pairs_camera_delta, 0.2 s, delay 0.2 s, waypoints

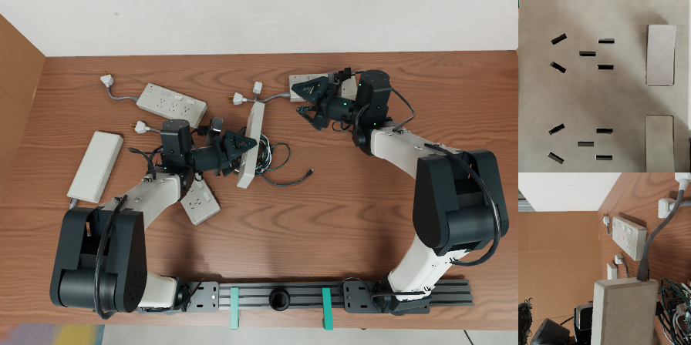R 101 -185 703, -86 -33 38, 26 36 90, 92. L -30 -54 704, 90 -20 38, 28 -38 -88, 86. Camera 788, -3 -32 -95

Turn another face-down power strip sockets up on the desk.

R: position x=+22 y=-40 z=+17 rotation rx=+10.0 ry=+18.7 rz=-8.1 grip=+1 | L: position x=-2 y=+44 z=-35 rotation rx=+23.6 ry=-10.2 rz=+23.0 grip=-13
